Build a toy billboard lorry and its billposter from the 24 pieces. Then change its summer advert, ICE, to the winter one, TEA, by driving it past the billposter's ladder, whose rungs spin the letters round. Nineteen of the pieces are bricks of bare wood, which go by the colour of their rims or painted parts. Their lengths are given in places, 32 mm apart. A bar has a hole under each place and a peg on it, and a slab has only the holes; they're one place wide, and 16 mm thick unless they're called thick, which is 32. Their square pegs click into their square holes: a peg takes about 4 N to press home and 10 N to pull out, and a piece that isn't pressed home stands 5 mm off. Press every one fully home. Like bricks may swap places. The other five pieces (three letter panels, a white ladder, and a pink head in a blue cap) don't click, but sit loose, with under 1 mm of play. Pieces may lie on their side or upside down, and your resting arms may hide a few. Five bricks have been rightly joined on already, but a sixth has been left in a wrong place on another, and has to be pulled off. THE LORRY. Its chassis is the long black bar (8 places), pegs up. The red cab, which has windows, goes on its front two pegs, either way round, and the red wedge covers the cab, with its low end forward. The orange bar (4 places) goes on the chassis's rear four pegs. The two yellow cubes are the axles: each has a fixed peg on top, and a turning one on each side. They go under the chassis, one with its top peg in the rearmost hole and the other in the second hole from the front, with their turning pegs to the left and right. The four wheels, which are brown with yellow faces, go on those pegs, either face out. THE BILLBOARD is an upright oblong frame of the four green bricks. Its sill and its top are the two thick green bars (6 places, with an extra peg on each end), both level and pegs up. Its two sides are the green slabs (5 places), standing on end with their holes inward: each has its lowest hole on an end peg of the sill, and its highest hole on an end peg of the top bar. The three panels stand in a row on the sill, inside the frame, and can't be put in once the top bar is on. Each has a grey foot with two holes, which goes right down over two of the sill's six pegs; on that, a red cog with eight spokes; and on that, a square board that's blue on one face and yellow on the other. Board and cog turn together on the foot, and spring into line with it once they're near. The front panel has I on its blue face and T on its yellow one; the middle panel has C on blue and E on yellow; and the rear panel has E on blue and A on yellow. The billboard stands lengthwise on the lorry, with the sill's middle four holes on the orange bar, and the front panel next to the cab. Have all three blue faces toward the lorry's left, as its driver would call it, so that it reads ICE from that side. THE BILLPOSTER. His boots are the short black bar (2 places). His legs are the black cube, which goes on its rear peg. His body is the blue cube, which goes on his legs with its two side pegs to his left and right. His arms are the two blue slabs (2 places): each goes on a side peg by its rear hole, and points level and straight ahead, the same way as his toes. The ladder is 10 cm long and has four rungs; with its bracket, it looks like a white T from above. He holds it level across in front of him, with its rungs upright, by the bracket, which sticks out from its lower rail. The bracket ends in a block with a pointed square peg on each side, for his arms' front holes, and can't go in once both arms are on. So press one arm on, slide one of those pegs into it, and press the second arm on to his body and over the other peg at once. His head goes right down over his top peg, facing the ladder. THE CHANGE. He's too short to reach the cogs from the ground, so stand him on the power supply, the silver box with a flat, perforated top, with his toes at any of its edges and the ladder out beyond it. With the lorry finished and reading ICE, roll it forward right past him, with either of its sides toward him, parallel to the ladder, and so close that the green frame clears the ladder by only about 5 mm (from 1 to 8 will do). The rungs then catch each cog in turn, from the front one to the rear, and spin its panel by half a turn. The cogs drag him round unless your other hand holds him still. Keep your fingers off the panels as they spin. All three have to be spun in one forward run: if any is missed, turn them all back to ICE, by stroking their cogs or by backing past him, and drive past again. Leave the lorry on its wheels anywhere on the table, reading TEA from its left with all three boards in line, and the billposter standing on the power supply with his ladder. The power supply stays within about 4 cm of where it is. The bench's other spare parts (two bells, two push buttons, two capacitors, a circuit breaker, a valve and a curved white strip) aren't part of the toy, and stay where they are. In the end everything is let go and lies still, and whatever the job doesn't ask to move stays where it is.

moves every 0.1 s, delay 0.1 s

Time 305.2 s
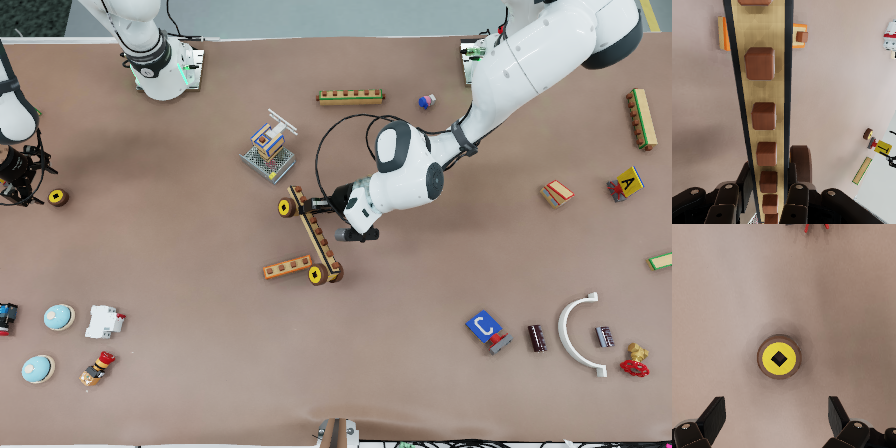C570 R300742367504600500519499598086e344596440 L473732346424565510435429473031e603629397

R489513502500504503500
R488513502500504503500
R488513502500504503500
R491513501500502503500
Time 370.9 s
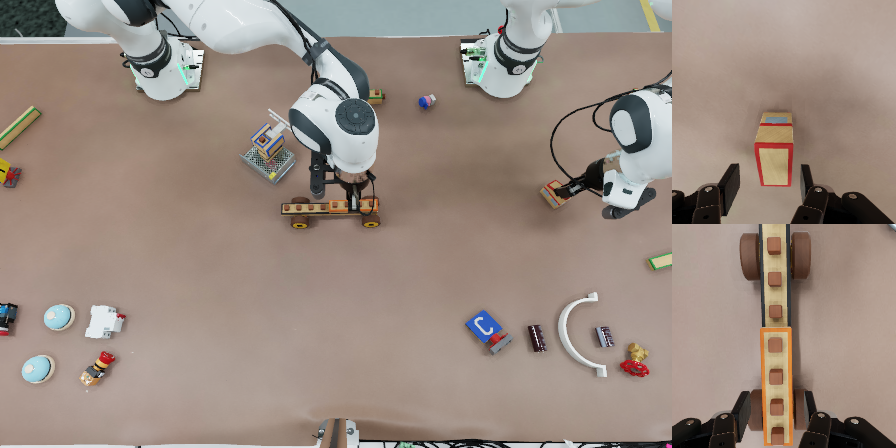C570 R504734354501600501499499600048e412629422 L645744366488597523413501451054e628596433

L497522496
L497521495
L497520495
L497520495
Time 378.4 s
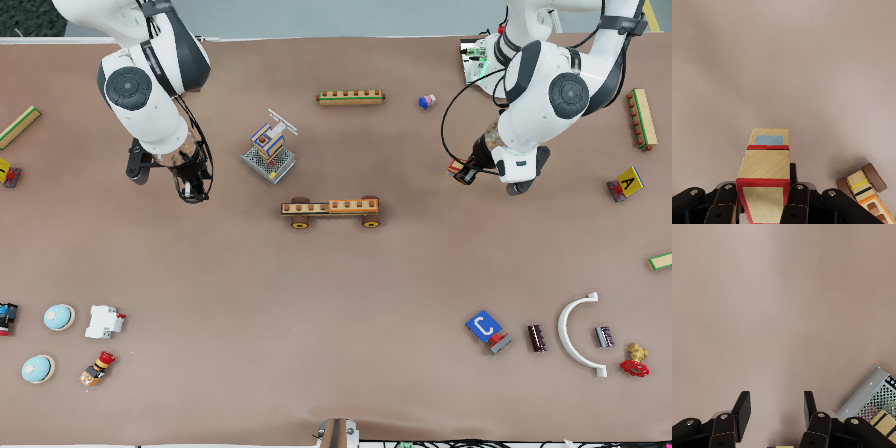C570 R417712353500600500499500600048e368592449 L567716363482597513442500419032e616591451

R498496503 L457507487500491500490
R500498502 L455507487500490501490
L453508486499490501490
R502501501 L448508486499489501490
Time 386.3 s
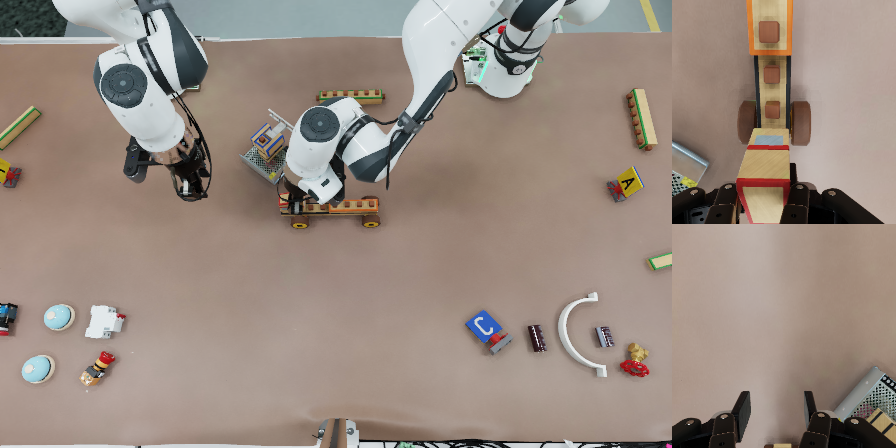C570 R416711353501600501499499600048e367592449 L464736353474597500501500400032e572628416

hold
L498501499
L498501498
L498501498
L498501498
L498501498
L498501498
L498501498
L498501498
L497501499
L497501499
L497501499
L497501499
L498502499
L498502500
L499502500
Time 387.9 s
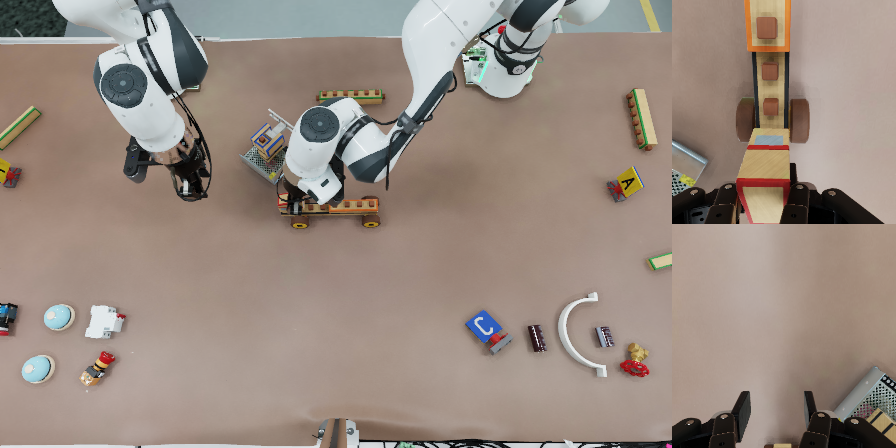C570 R416711353501600501499499600048e367592449 L464736352474596500502500400032e572628416

hold
hold
hold
L501499501499500499490
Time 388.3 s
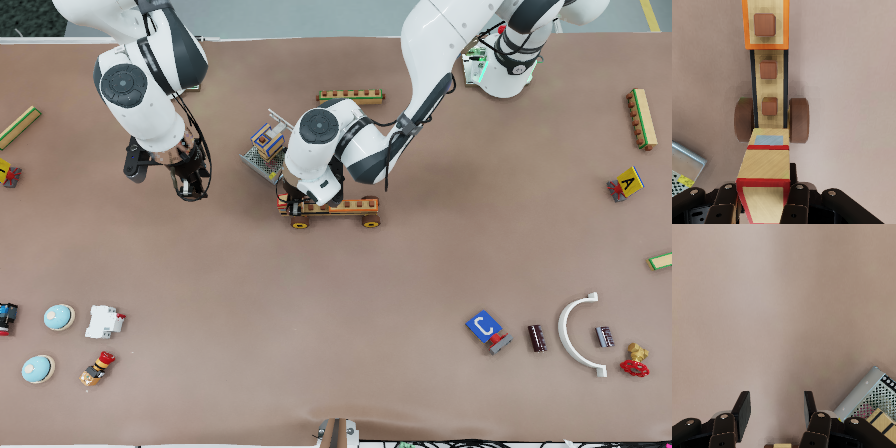C570 R416711353501600501499499600048e367592449 L463737352473596500501500400032e572629416

L502499502
L502499502
L502499501
L503499500
L503499500
L503499500
L503499500
L503499500
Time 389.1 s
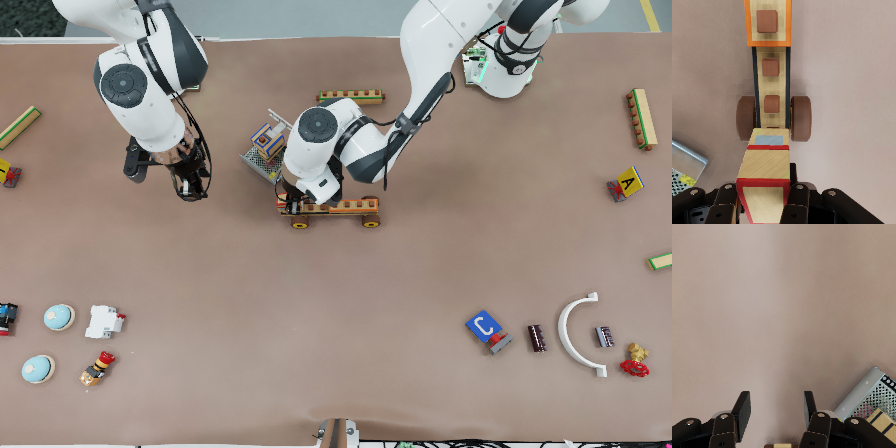C570 R416711353501600501499499600048e367592449 L463737353474596500501500400032e572629416

L503499500
L503498500
L502498500
L502498501
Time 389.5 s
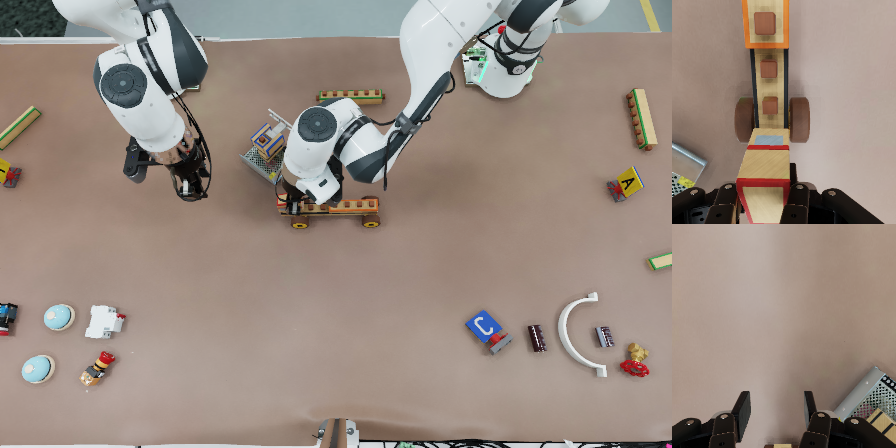C570 R416711353501600501499499600048e367592449 L463737353474597499500499400032e571629416

L502499501
L502499502
L502500502
L503501502
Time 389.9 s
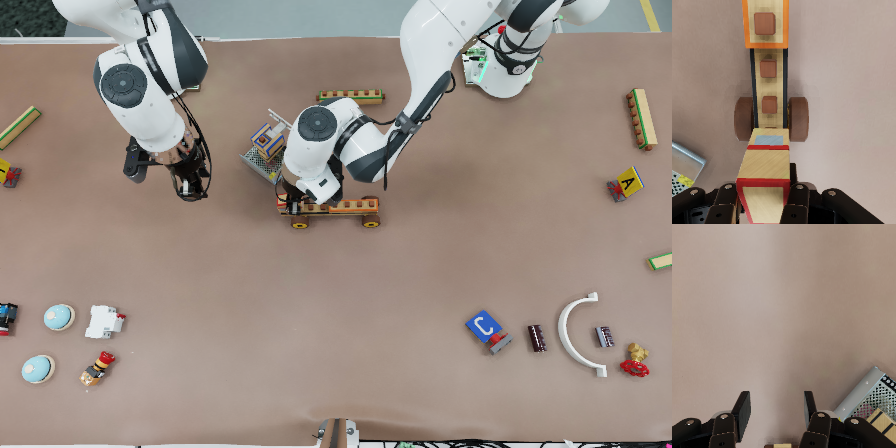C570 R416711353501600501499499600048e367592449 L463737352474597499501499400032e571628416

L503501502
L502500502
hold
hold
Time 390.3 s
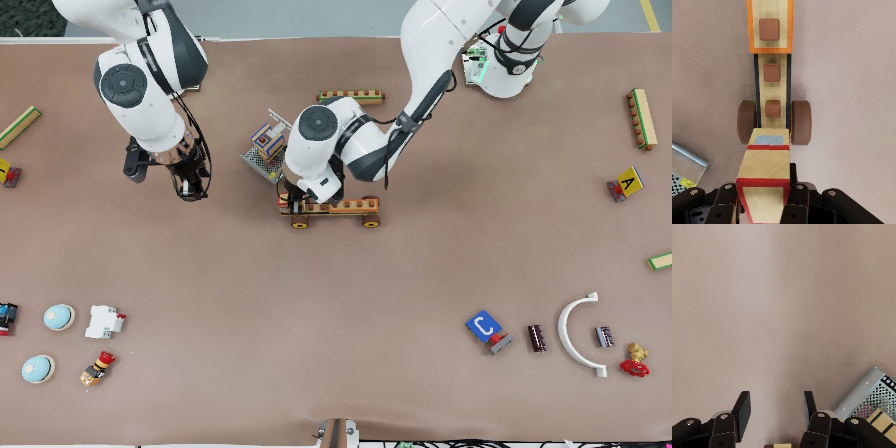C570 R416711353501600501499499600048e367592449 L464737353475597499501499400032e572628417

hold
L499501499
L498503498
L498503498
L498503498
L497503498
L497502498
L497502498
L497502498
L497502498
L497502498
L497502498
L497502498
L497501498
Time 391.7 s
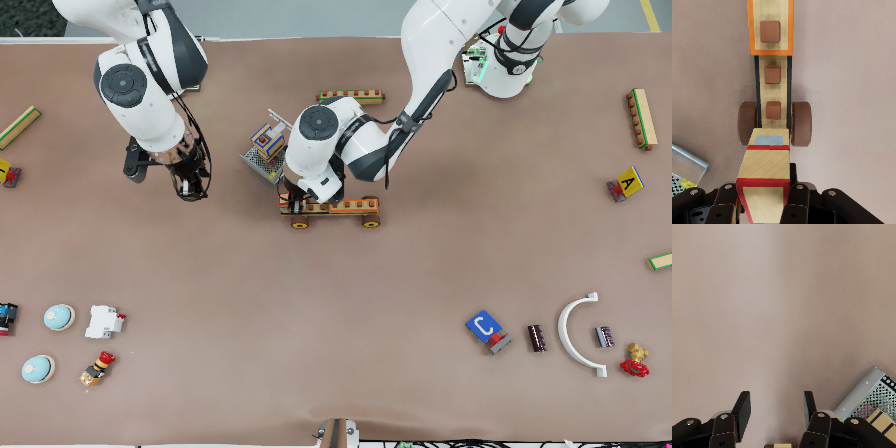C570 R416711353501600501499499600048e367592449 L464737353475597499501499400032e572628417

L498501499
L498501499
hold
L498502499
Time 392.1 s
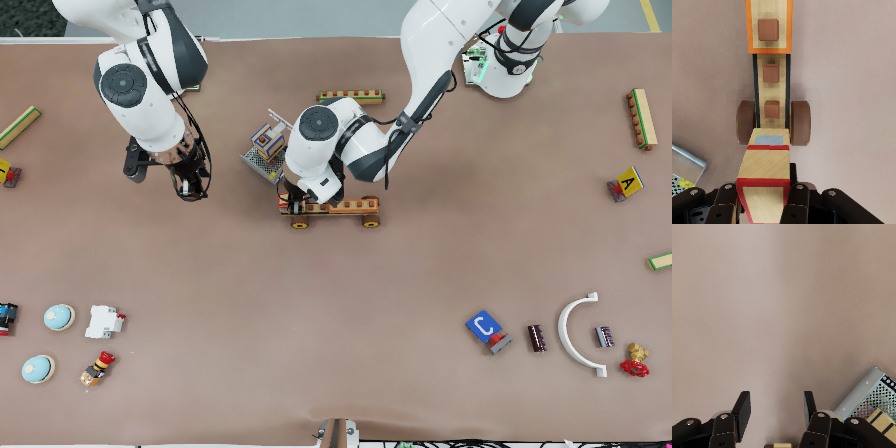C570 R416711353501600501499499600048e367592449 L464737353474597499501499400032e572628416

L498502499
L498501500
hold
hold
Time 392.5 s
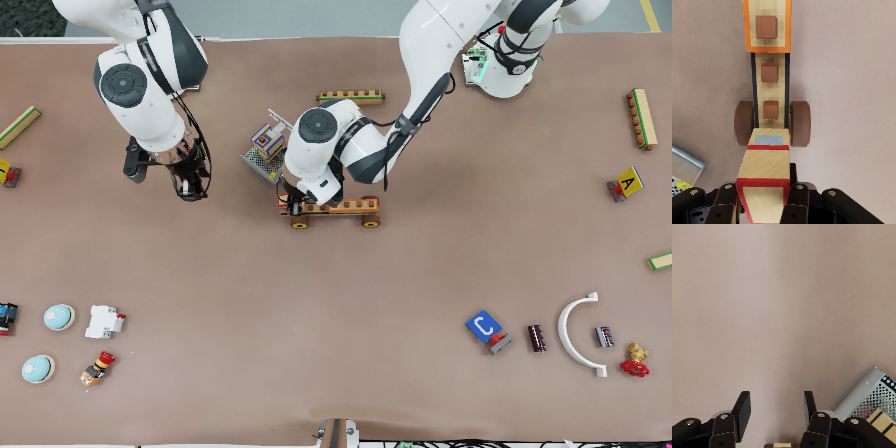C570 R416711353501600501499499600048e367592449 L463738353474597499502499400032e571629416

L500498500
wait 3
L500500500
L500502500
L501507501501500499490
L502512502
L504516502502500498490
L504519503
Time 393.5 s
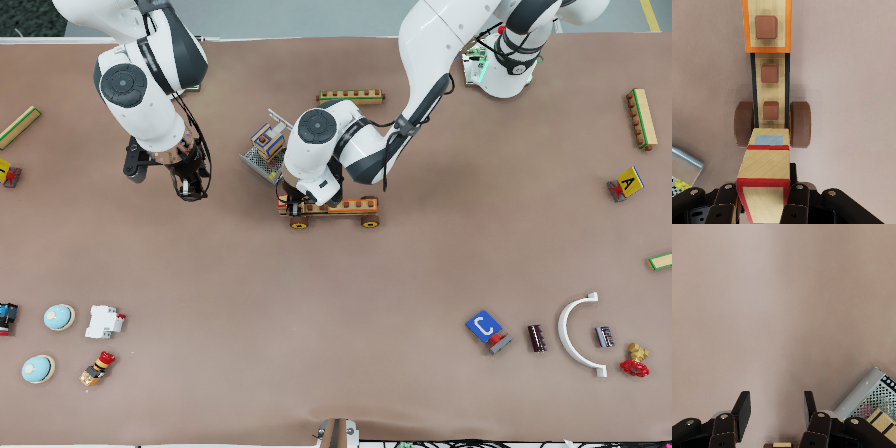C570 R416711353501600501499499600048e367592449 L463739353474597499502499400032e571630416

L506523504502501497490
L507528505502501497490
L508531505503501497490
L510533506503501496490
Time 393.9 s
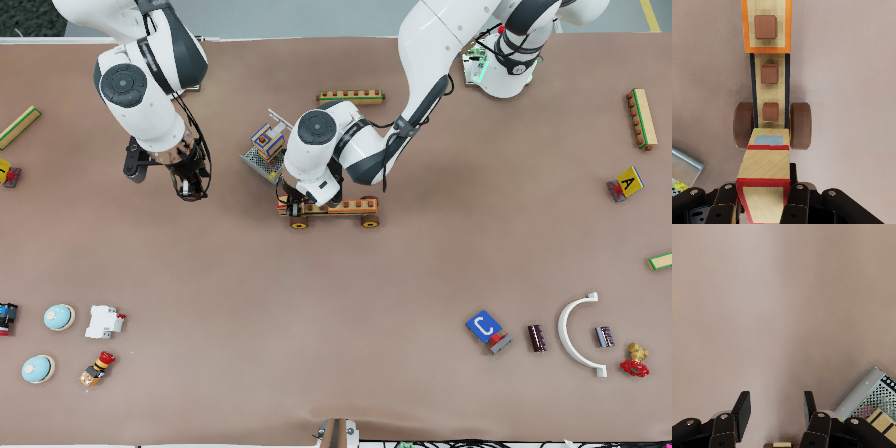C570 R416711353501600501499499600048e367592449 L463740353474597499502500400032e571630416

L510534507503501496490
L512538508503501496490
L512538508503501496490
L512538508503501496490
L509528506503501497490
L506519504502501498490
L506519504
L503511502501501499490
L501505501
L500501500500500500490
L499500500
L498496499
L498493498500500501490
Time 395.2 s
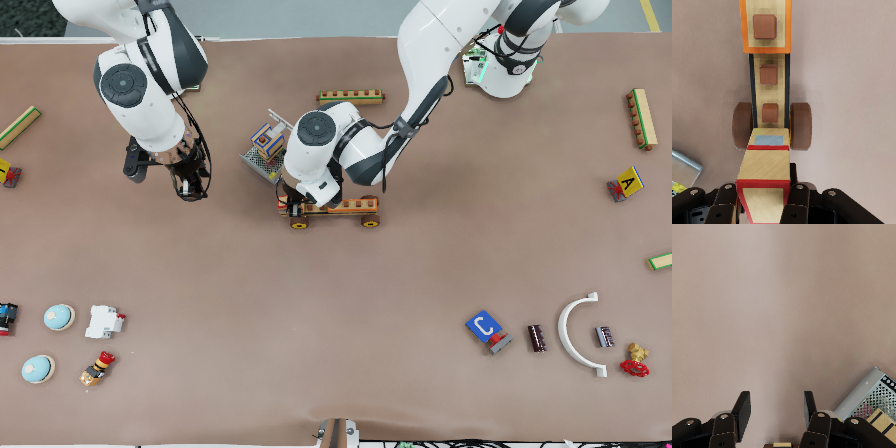C570 R416711353501600501499499600048e367592449 L463740353475597499502500400032e571630416

L497492498
L498494499
L500496500
L501500501
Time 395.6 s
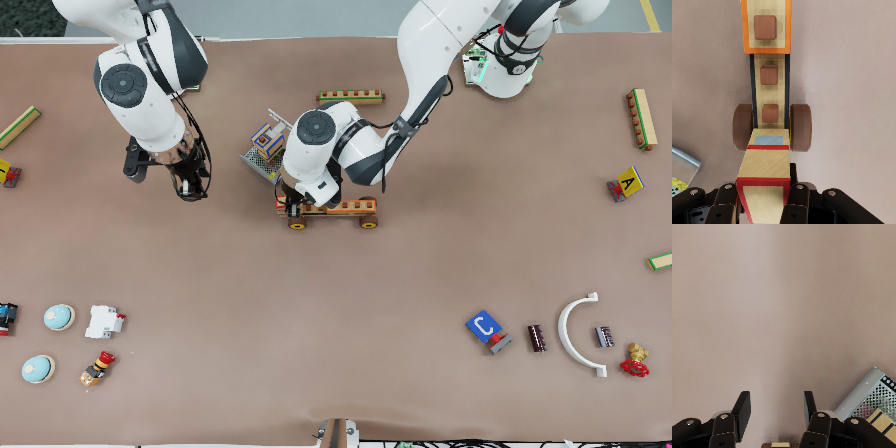C570 R416711353501600501499499600048e367592449 L462739352474597499502499400032e570630416

L502503502
L503506503501500499490
L503506503
L503506503
L503504503
L502503502
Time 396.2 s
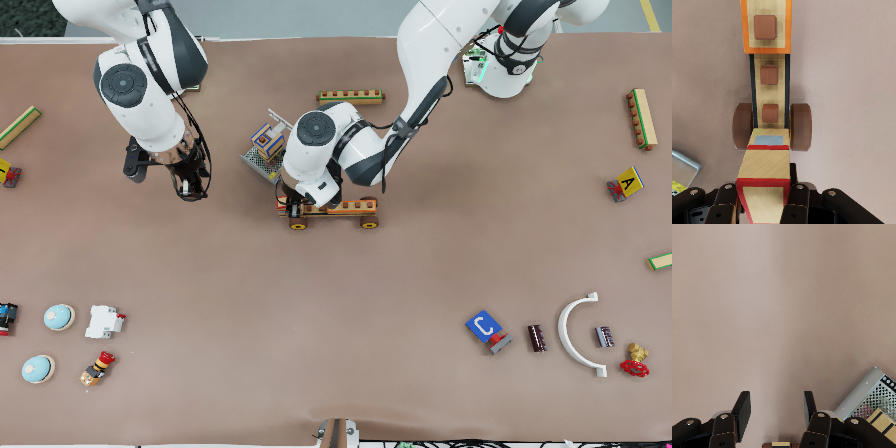C570 R416711353501600501499499600048e367592450 L463740352474597499502499400032e570631416

L502503502
L502503502
L502503502
L502503502
L502503502
L502502502
L502502502
L502502503
L502502503
L502502503
L502501503
L502500503
L502500503
L502500503
L502500503501501500516
L502500503501501500516
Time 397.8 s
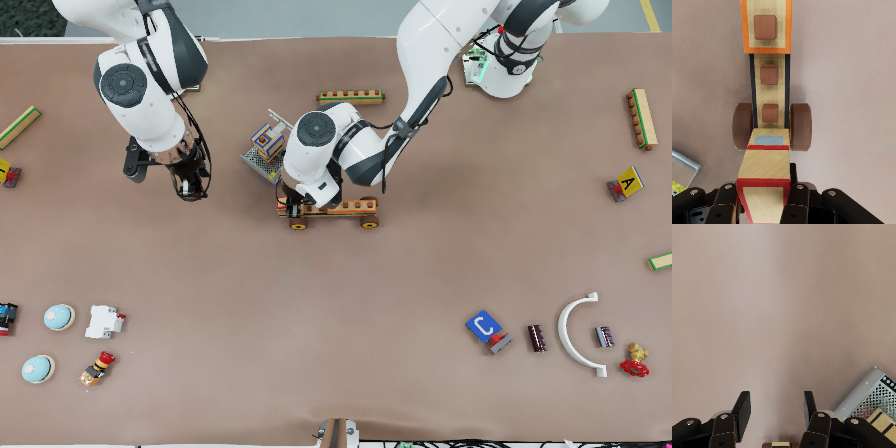C570 R416711353501600501499499600048e367592450 L463740352474597499502499400032e570631416

L502500503501501500516
L501499502500501500510
R486502504499498501500 L501484499
R472505508499496501500 L503471497
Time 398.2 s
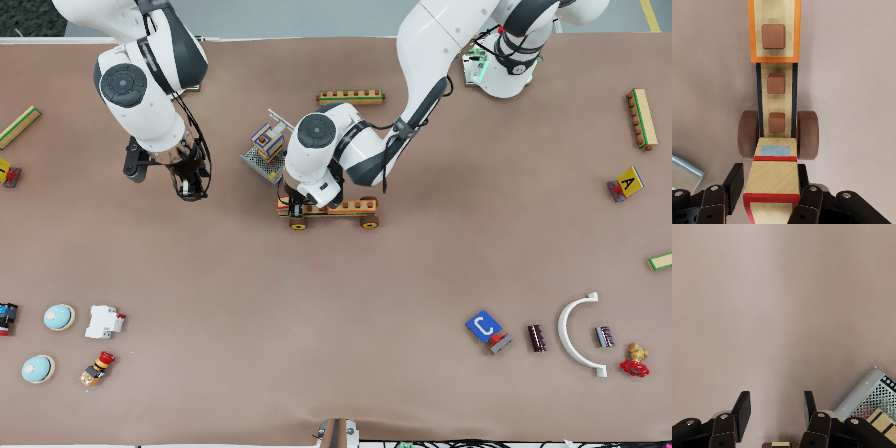C570 R416711353501600501499499600048e367592450 L464742353476597500501501400048e570630416

R459506511499494500500 L506459497
R453507512499493499500 L511451499
R451506511498492498500 L522451501
R452506511498492498500 L531454504500501500500
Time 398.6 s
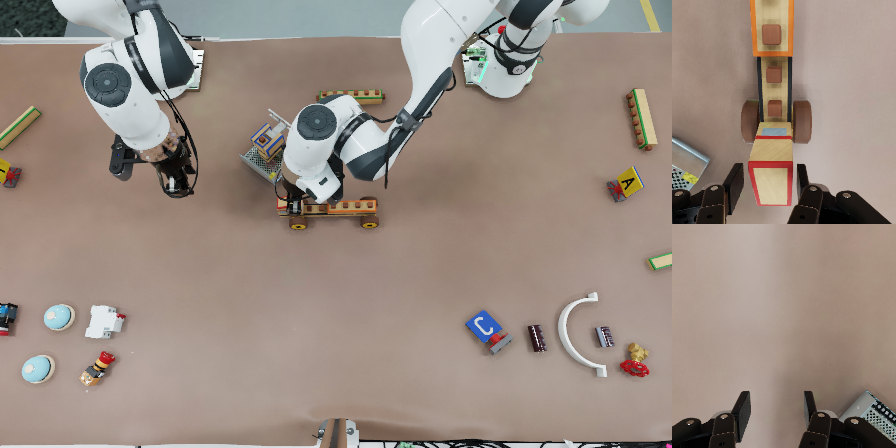C570 R405713357499600502496498600048e364591453 L464733353475597500501500400048e572627417

R459506510498492498500 L543468507500503499530
R465505508498493498500 L551480510501504499530
R470504506497493498500 L555489512501505499529
R479503502497494498500 L544493512500504500516
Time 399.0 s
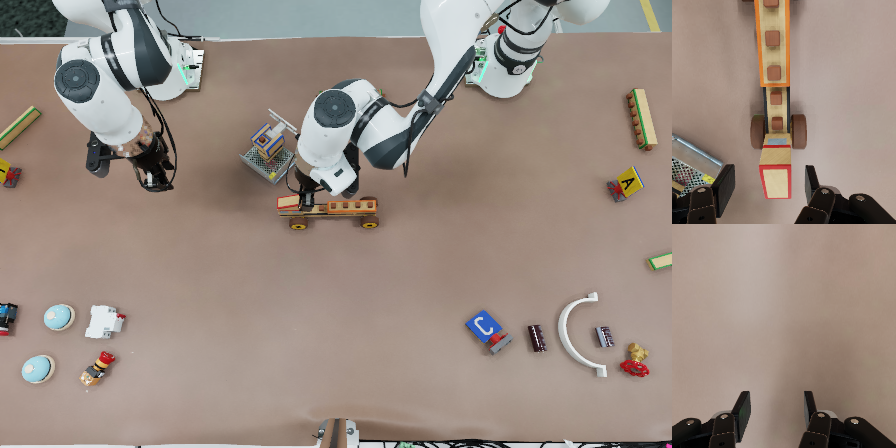C570 R391715361499600502489497599048e359590459 L477725353477597502498501400073e580617421

R479503501497494498500 L542493512499504501500
R477503501498494499500 L541492512499504502500
R473503502498494499500 L544491513499505502500
R477502500498495499500 L537491509499504502500
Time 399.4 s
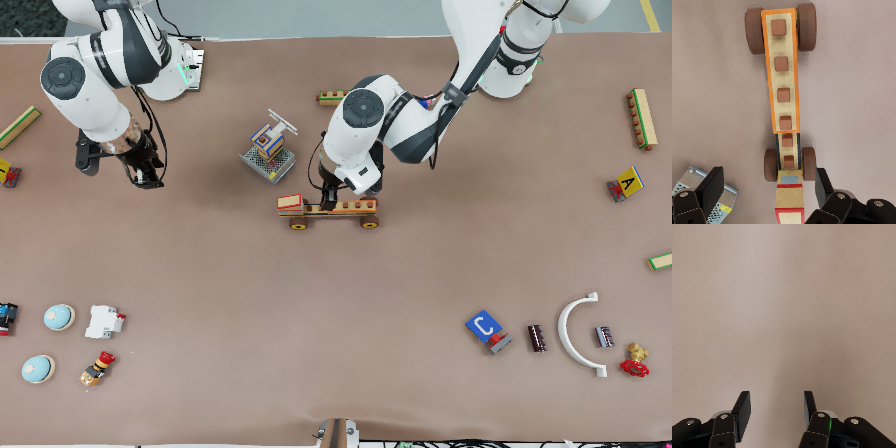C570 R384717363499600503485497599048e357590462 L489726356478597504493503400077e586610423

R477502501497495498500 L539490509498504501500
R476503501497495498500 L540490509498504501500
R473503502497494498500 L544491510498504502500
R478502501497495498500 L536491508498503502500
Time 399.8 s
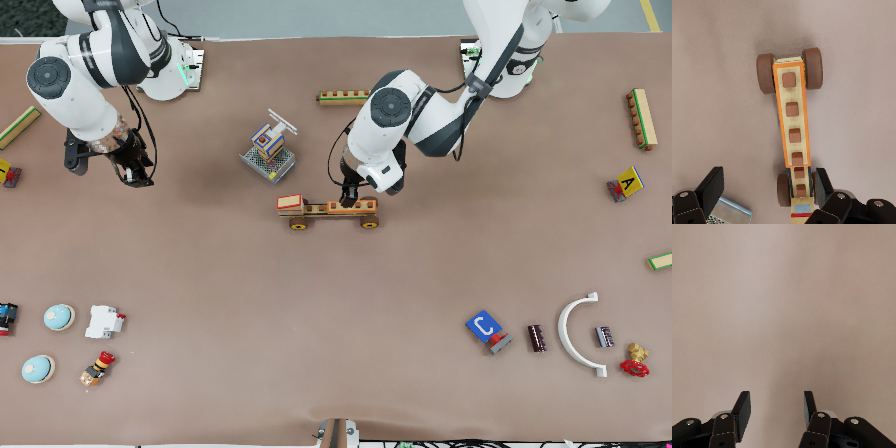C570 R377718365499600503482497598048e355590464 L501725359479597506489504401077e592605427

R477502501497495498500 L539490508497504502500
R476502501497494498500 L540490509497504501500
R473503501497494499500 L544490510497505501500
R477502499497495499500 L536490508497504501500
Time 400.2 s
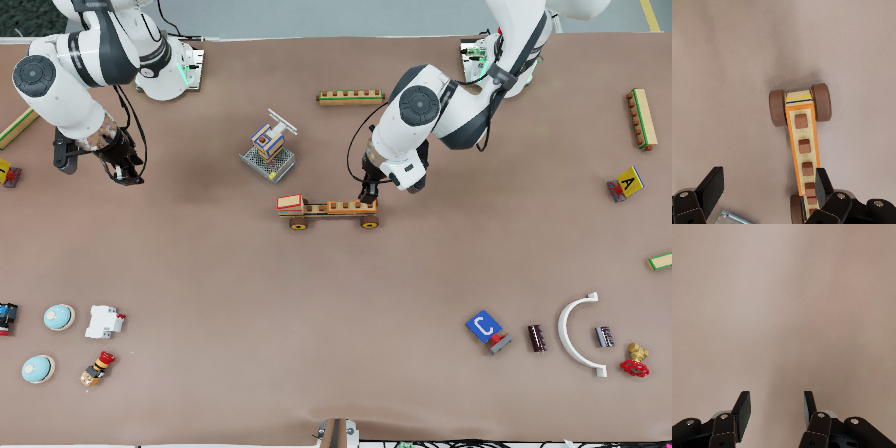C570 R371719367499600502479498598048e354590466 L512725361479597508485505401077e597601430

R477502499497495499500 L537490507497504502500
R476502500497494498500 L539490507497504502500
R472503500498493498500 L544491508497504501500
R476502499497494498500 L537491506497503501500
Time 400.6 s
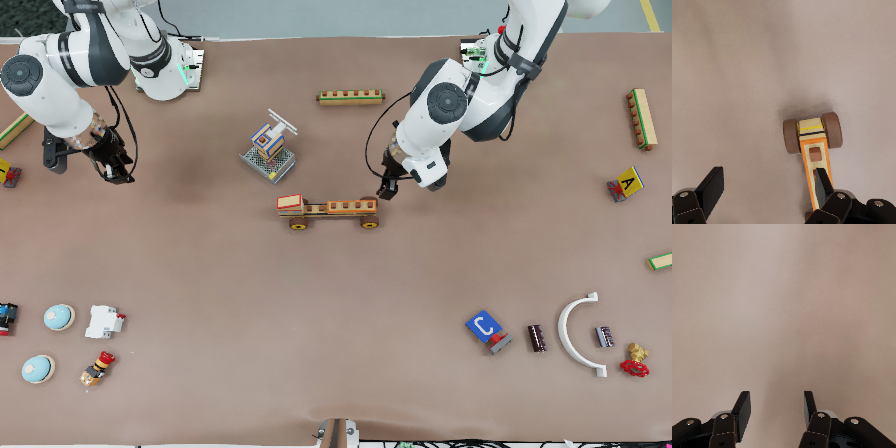C570 R363720368499600503475497597048e353590467 L525725363479597510480505402077e603597435

R476502499497495499500 L538491507497504501500
R475503499497494499500 L540490507497504501500
R473503500497494499500 L545491508497505501500
R477502499497494498500 L538491506497504500500
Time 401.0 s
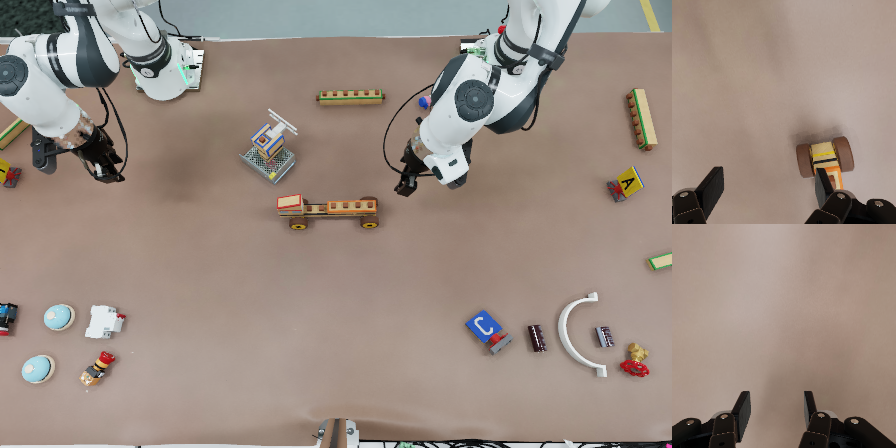C570 R357722370499600503472497596048e352590468 L535725366479597510476505403077e607595439

R475502499497494498500 L541490506497504500500
R474502499497494499500 L542489507498504500500
R471503499497494499500 L547489509498505500500
R476502499497495499500 L539490507498504500500
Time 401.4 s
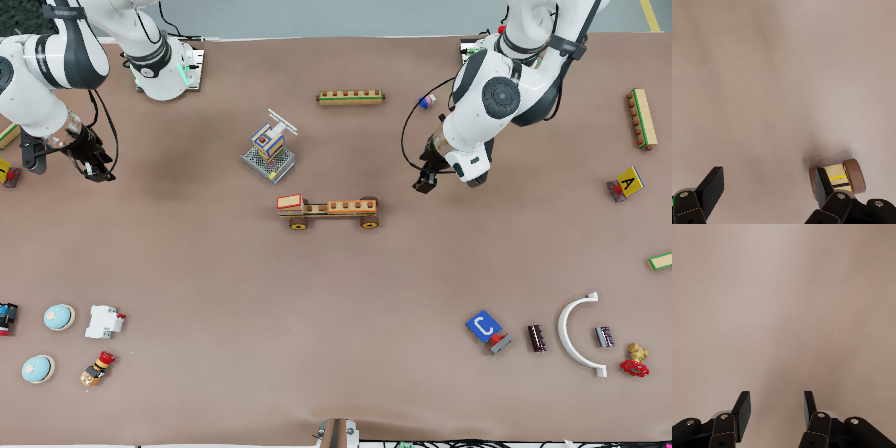C570 R348723371500600503467497594048e351590468 L548725368480597511471505404077e611593445

R476503499497494499500 L541489507498504500500
R474503499497494499500 L542490507498505500500
R471504499497493499500 L546490507498505500500
R475503498497494499500 L539490505498504500500
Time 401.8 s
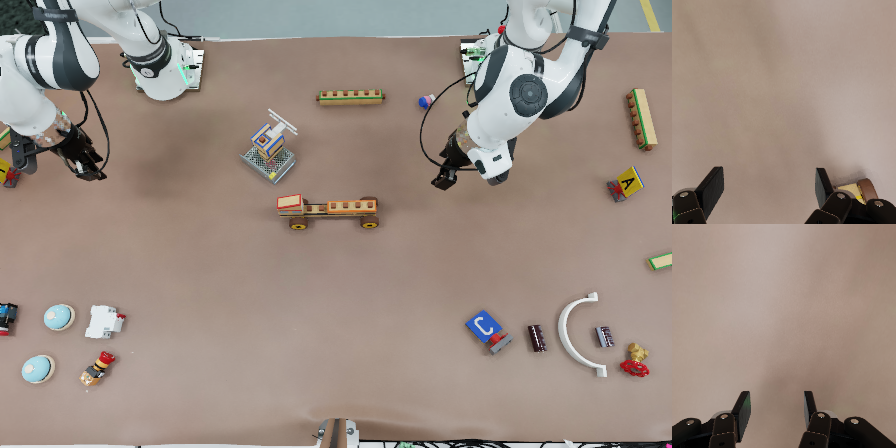C570 R342724373500600502463498593048e350590469 L560725370481597513467506406077e615591449

R474504499497494499500 L540490504498505500500
R473505500497494499500 L542490503498506500500
R470506501497494500500 L547490502499507500500
R474505500498495500500 L540490501498506499500
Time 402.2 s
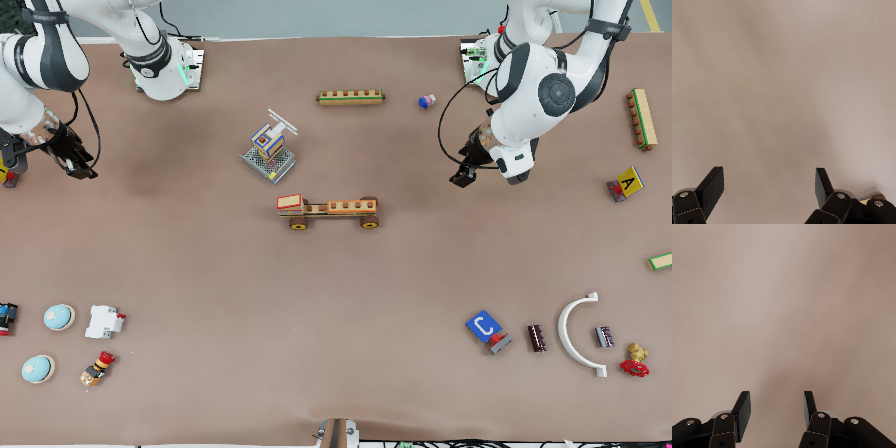C570 R335725374501600502459499591048e349590469 L572725371480597514462506408077e617591453

R473506500498494500500 L543490500498507498500
R472506501498494500500 L545491499498508498500
R468507502498493500500 L551491498498510497500
R472507501498495501500 L544491497498508497500
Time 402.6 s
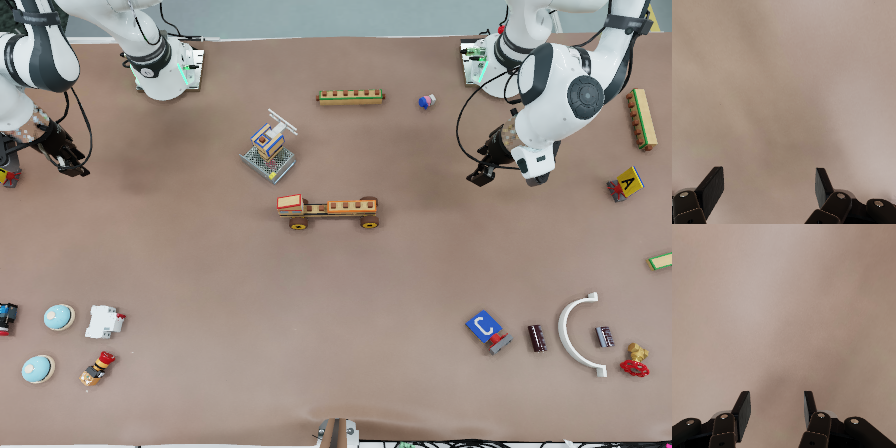C570 R329726376501600502455499589048e348591470 L582725372480597516457506410077e619590455

R471508501498495501500 L546492495498508497500
R470509502498494501500 L547492494498510497500
R467510503498493501500 L552492493499511497500
R471509502498494501500 L544491493499509497500
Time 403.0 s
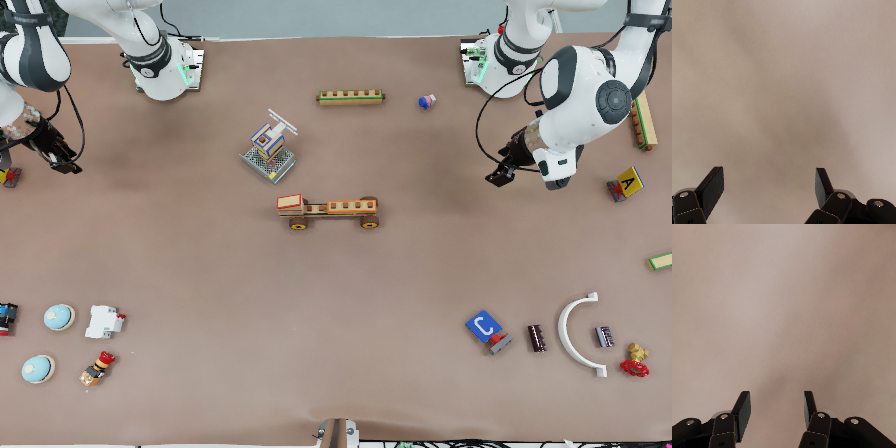C570 R322727379502600501451500587048e347591470 L595725371482597519448507415077e622590455

R470509504499495501500 L545490491499509498500
R469509505499494501500 L546490489499511497500
R466510507499494502500 L552491488500513497500
R470509505499495502500 L544492488500510497500
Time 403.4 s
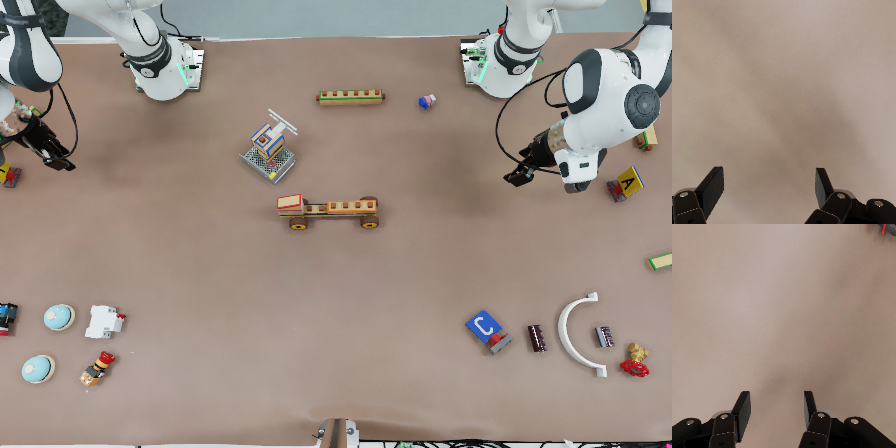C570 R317729381502600501448500585048e346591470 L606724371483596521442507419077e623590455

R469509506499495502500 L546493489500510497500
R469509506499494502500 L548495490501511497500
R466509508499493502500 L553497491501513497500
R469509506499495502500 L546498490501510497500
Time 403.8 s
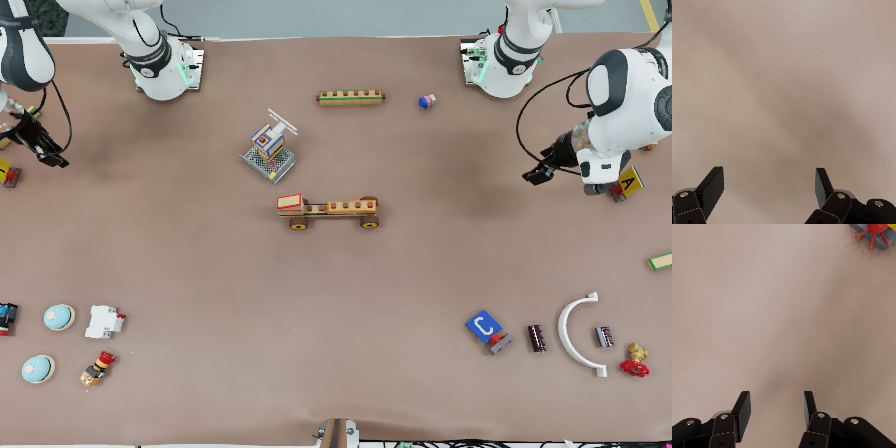C570 R311730385502600501444500583048e346591470 L617723371484596523434507425077e624590455

R468509507499495502500 L548498491502510497500
R467509508499494502500 L550498494502511497500
R465509510499494502500 L555498495502513497500
R469508508499495502500 L547498495502511497500
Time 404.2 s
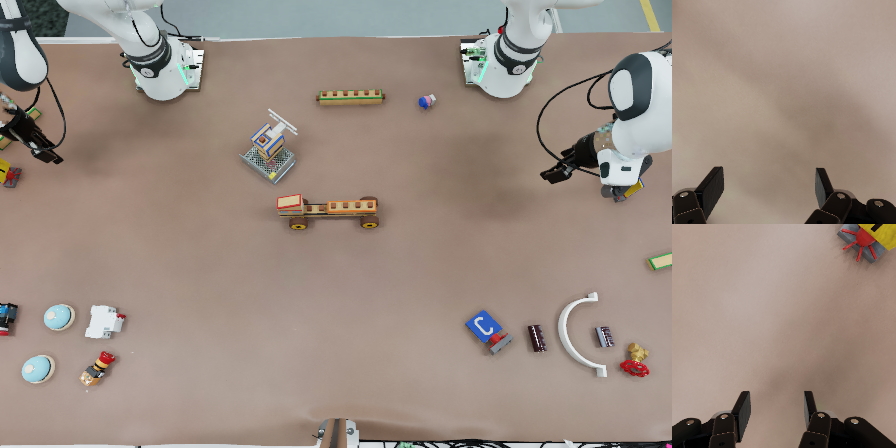C570 R305732388502600501440501580048e345591470 L629723371485596525427507432077e626591453

R468507509499495502500 L548498497502511497500
R466507509499495502500 L550498500503511497500
R463508511499494502500 L555497502503513497500
R467507508499495503500 L548497501502510497500
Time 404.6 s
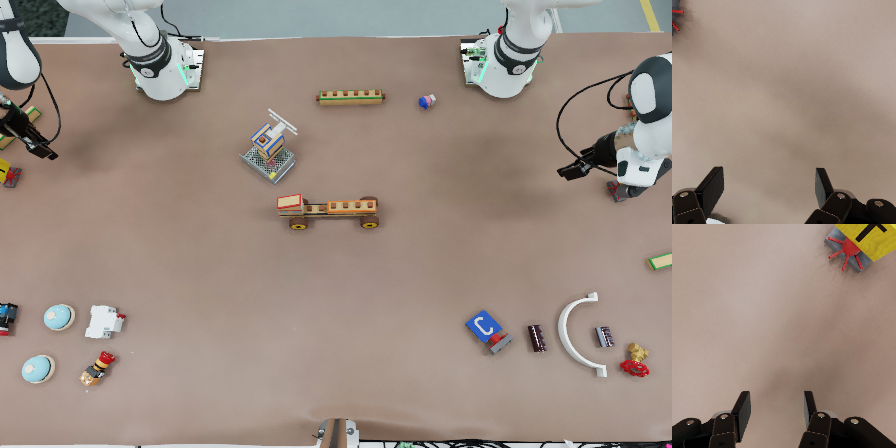C570 R298734393503600501436501577048e344591469 L642723373487595529419507442077e627591451

R466507508499495503500 L549497503502510497500
R465507508499495503500 L550498505503511497500
R462507511500495502500 L555498508503512497500
R465506509500496502500 L547498505503510497500
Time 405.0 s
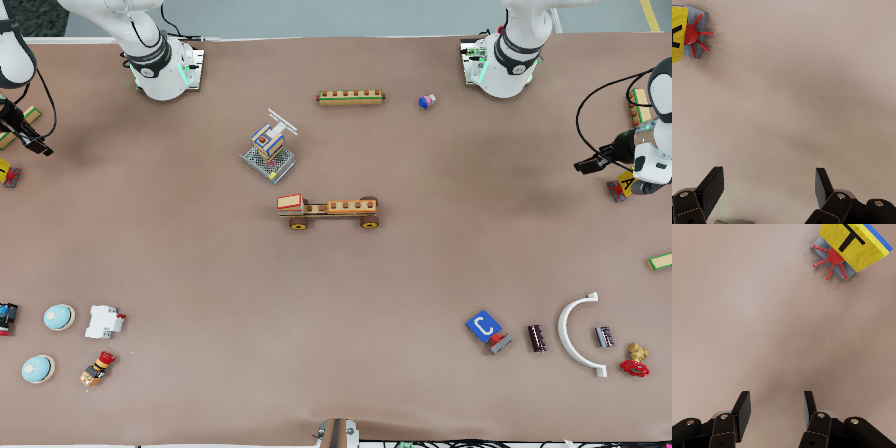C570 R293736397502600500433501574048e343591468 L654723377489594532414507450077e629591450

R463505508500496502500 L548499507503510497500
R462504507499496502500 L550501509503511497500
R459505508499496502500 L554502512503513498500
R463504506499497503500 L547501509503510497500
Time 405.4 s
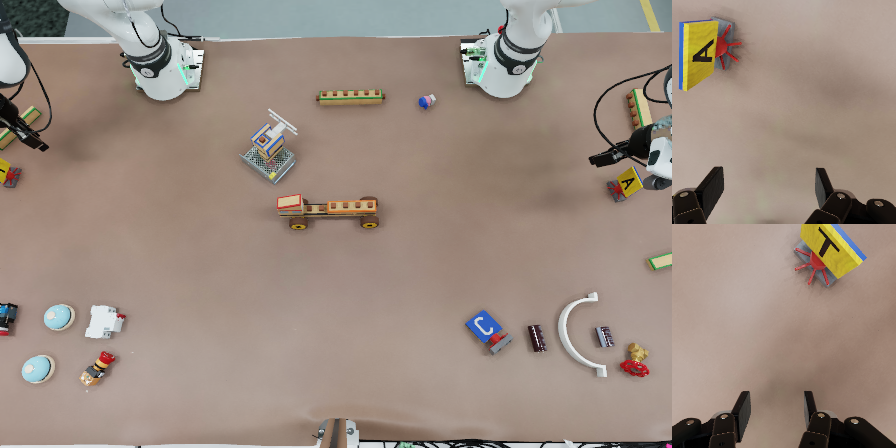C570 R287737401503600500430502571048e342591466 L664724381491594534409506459077e631592449

R461504507500497503500 L547503511503510498500
R461504508500497503500 L548504513504511497500
R458504510500496503500 L552506516504512498500
R461503508500497503500 L546505512503510497500
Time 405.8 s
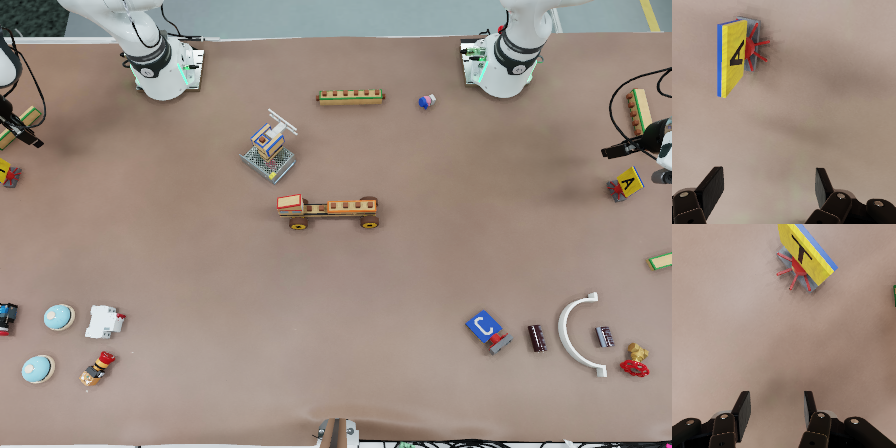C570 R282738404504600500428503569048e342592464 L673726386492593537406506466077e632592447

R460503509500497504500 L546508513503510498500
R458503509500496504500 L547510515503511497500
R456503511500496504500 L551513517503512497500
R459502510501496504500 L545511513502510497500
